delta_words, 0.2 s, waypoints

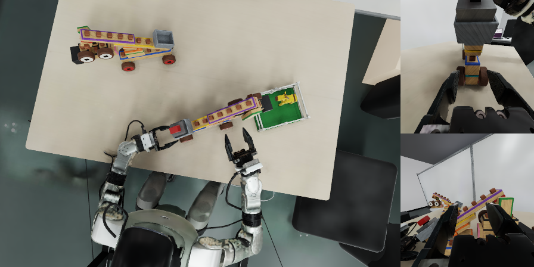R 105 704 48, -33 -32 89, 92 8 37, 51. L -96 869 58, 95 3 32, 32 0 -95, 51. Camera 935, 0 100 7, 100 0 0

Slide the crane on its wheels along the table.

R right 0 open 1 L left 11 up 3 near 3 tipnear 2 ccw 2
